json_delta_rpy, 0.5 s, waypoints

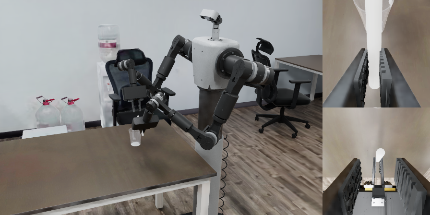R 461 -86 260, 0 38 -92, -100 -1 0, 32. L 459 9 159, -1 -64 -77, -100 1 0, 10. Camera 949 1675 939, -32 -88 -34, -94 34 0

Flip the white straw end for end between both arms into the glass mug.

{"right": {"position": {"x": -4.9, "y": 14.8, "z": -38.8}, "rotation": {"roll": -0.4, "pitch": -0.4, "yaw": -0.5}, "grip": 0.33}, "left": {"grip": 0.00}}
